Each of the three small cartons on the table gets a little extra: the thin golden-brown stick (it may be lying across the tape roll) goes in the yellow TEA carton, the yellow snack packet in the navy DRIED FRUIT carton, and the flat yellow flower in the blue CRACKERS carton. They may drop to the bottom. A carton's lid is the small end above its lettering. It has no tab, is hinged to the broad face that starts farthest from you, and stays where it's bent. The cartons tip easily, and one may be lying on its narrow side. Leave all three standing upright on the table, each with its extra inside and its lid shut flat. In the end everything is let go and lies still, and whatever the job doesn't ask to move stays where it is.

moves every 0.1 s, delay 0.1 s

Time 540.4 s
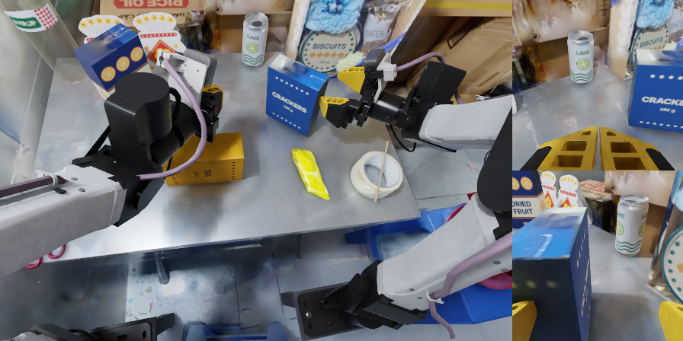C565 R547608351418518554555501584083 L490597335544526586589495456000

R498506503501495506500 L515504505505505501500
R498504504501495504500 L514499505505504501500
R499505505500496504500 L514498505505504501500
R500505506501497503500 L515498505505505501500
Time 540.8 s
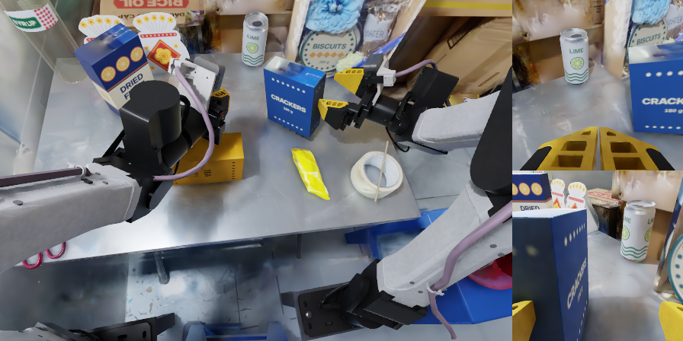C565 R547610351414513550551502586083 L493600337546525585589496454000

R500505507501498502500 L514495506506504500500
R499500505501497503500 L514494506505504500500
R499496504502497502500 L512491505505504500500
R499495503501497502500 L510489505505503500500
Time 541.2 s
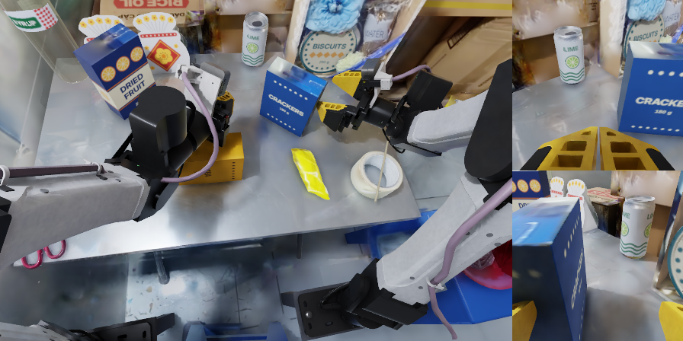C565 R547613352414512550551502586083 L495603337547524585588497452000

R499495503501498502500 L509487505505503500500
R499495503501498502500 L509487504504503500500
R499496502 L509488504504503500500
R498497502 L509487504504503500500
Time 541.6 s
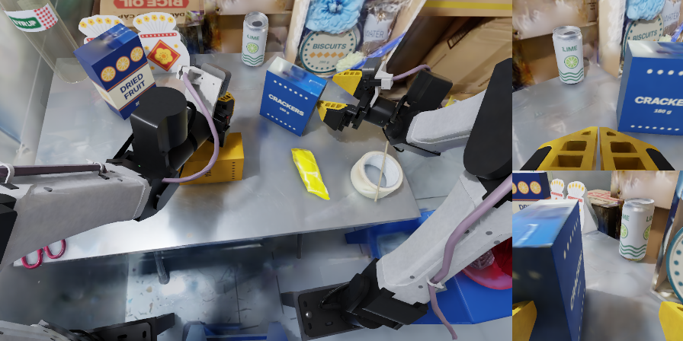C565 R547612352414511550550502587083 L495602337548523585588497452000

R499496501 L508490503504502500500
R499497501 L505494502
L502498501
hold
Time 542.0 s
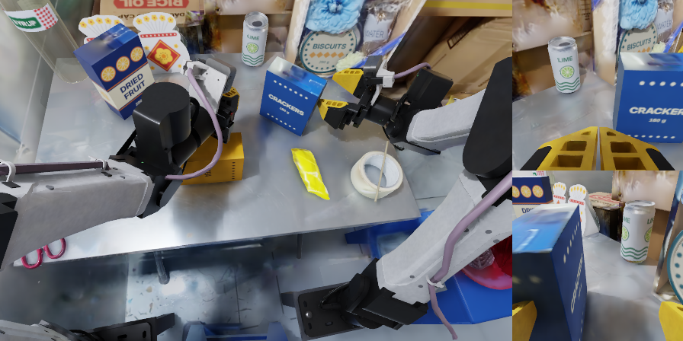C565 R547612353413510549549503587083 L497600338549521585587499450000

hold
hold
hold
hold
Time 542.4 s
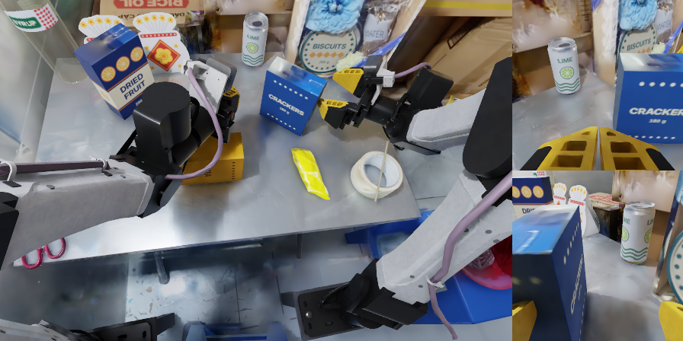C565 R547611353413510549549502587083 L497600338549520585587499450000

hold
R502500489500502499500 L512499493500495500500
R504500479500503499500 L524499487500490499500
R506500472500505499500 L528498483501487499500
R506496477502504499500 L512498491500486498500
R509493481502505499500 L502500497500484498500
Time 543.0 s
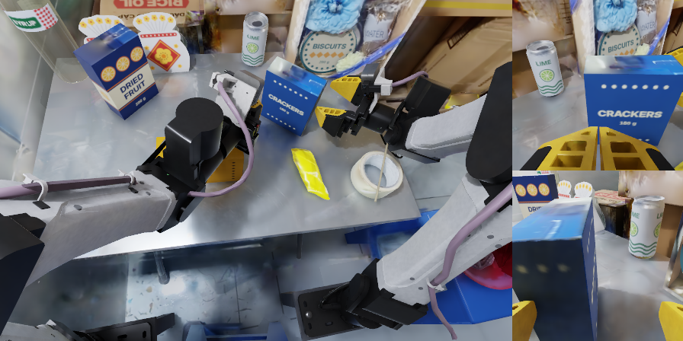C565 R546613347414510549550504587083 L509599331547519586588501452000

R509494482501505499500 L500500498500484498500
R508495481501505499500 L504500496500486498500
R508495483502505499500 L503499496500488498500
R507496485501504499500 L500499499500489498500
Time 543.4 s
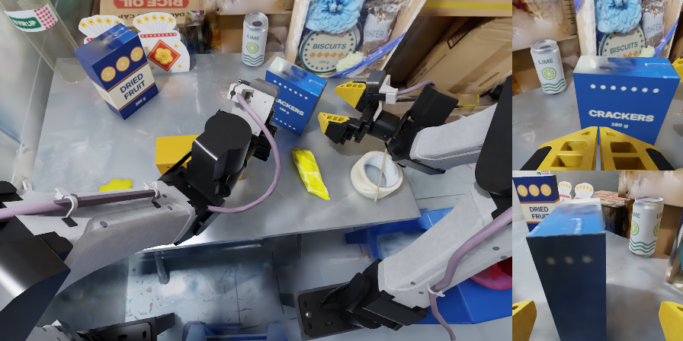C565 R547612343415510552552502585083 L513599330539518590592502460000

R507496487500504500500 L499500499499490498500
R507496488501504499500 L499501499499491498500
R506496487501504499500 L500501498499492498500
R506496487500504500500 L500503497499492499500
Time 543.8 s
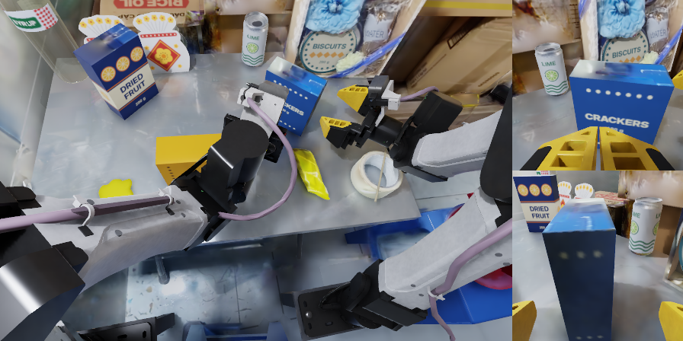C565 R548612341416510553554503584083 L515598329534516593594501466000

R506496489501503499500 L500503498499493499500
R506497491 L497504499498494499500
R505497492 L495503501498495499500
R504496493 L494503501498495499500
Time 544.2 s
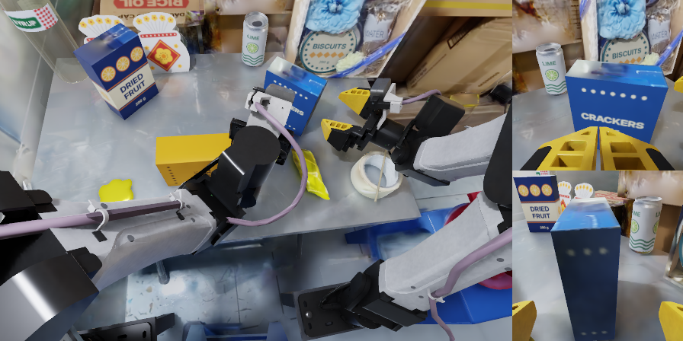C565 R548612339416510554555503584083 L516598328531516594595501468000

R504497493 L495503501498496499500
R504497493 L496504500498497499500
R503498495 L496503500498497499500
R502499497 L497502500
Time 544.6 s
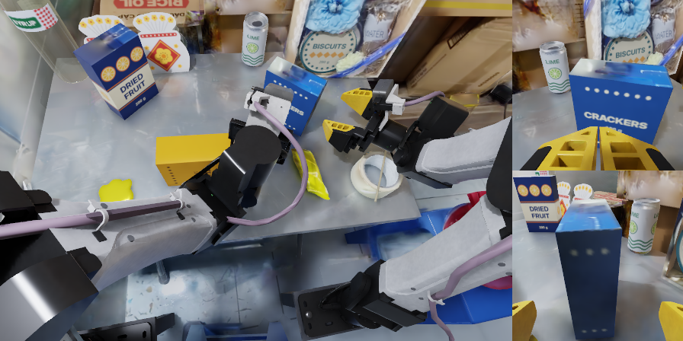C565 R549611338417510555556501583083 L515598328529517594596500470000

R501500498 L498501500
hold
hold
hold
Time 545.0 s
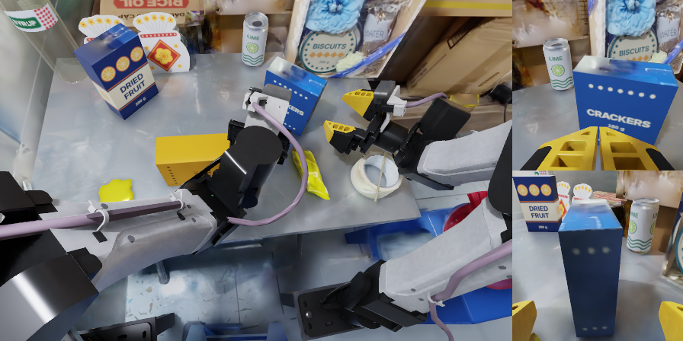C565 R549611338418510556556501583083 L515599328528518594596500472000

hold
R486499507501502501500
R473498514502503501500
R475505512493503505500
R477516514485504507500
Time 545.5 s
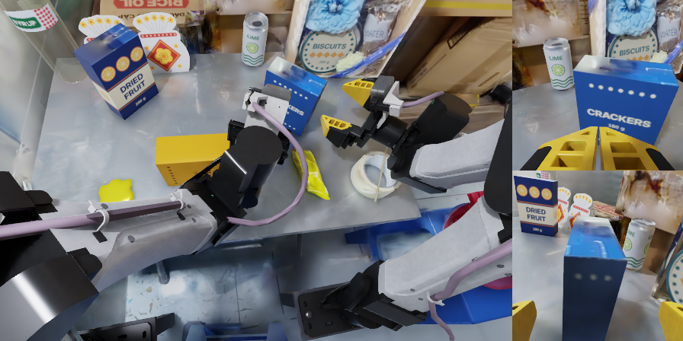C565 R544607340417506556555490583083 L515599328528518594596500472000

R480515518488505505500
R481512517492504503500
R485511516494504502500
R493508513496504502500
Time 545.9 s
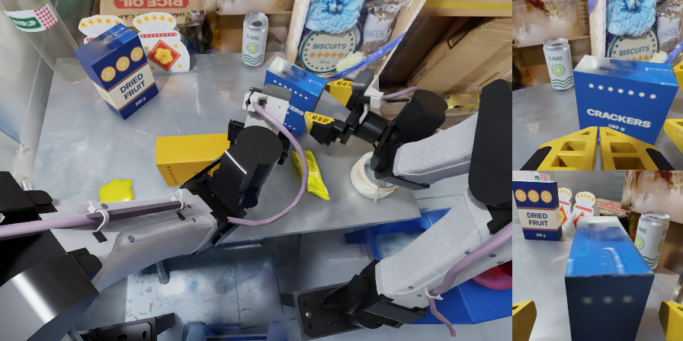C565 R538609342418508557557497582083 L515599328528518594596500472000

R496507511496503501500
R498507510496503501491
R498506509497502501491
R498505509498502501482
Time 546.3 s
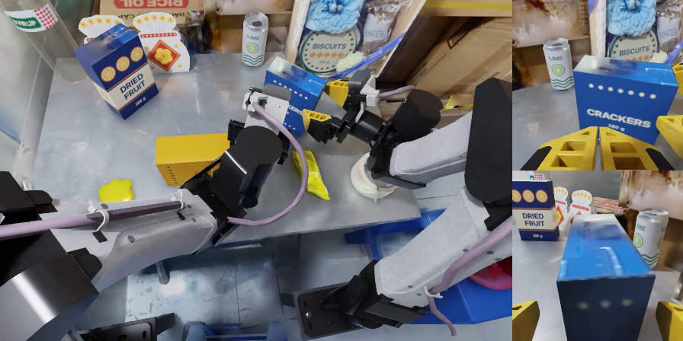C565 R538609343419508558558499582074 L515599328528518594596500472000

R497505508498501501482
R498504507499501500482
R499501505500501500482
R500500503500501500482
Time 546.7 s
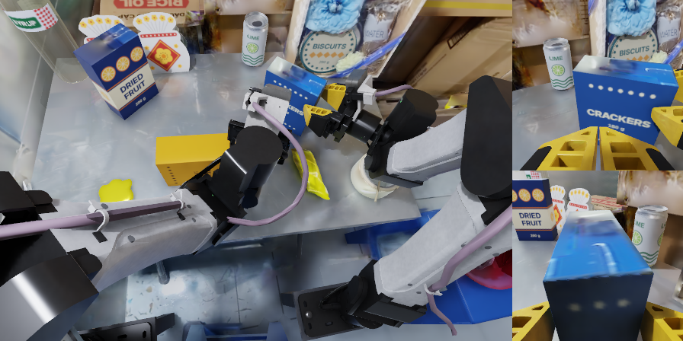C565 R538611344419509559559501581049 L515599328528518594596500472000

R499500502500500500482
R500500501500500500482
R500500501500500500491
R500500500500500500491
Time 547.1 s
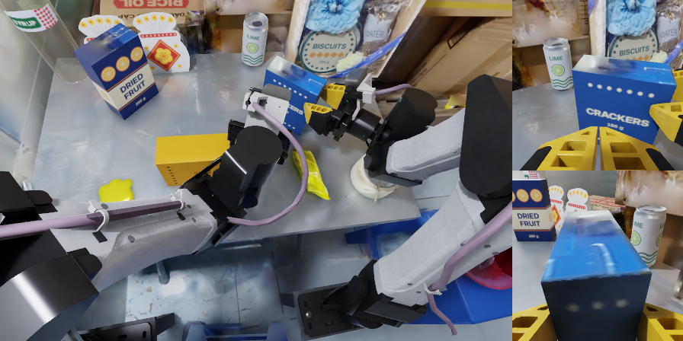C565 R537611345419509559559501581047 L515599328528518594596500472000

R500500500500500500491
hold
R500497500
R499493500
R495492499500497500490
R490491497501494499490
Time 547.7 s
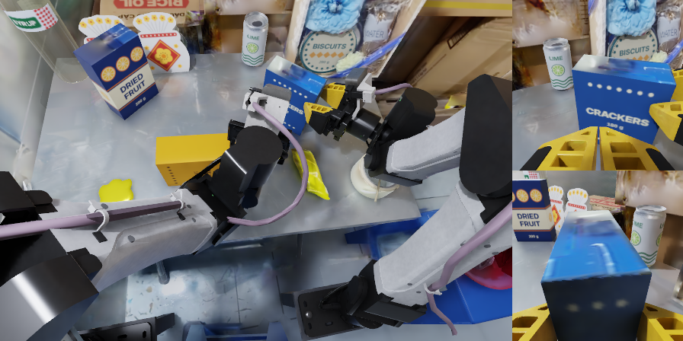C565 R537610345419509558559502581047 L515599328528518594596500472000

R483492493502491499490
R477492490503488499490
R476492488503486500490 L501501505
R478492488503486500490 L503502510
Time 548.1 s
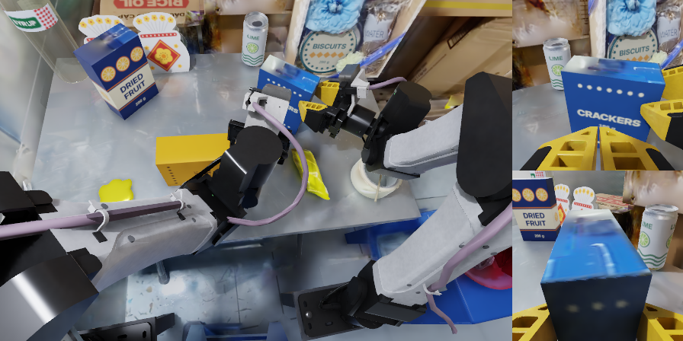C565 R533611345416510553553503585047 L515598328528517595596499472000

R485492489503489500490 L503504510
R491493490503492501490 L502510511
R494494491503494501490 L501514511
R495496492503494501490 L501513512
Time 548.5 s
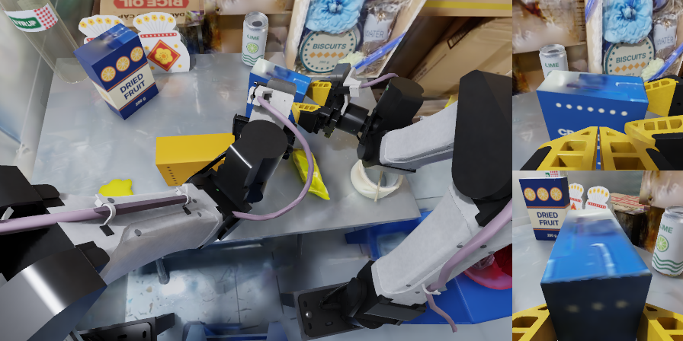C565 R530610344413510548549502587047 L517597330529516594596498471000

R496497492502495501490 L498512510
R497498493502495501490 L497511510
R497498493502496501490 L497511511
R497500493502496501490 L498511512
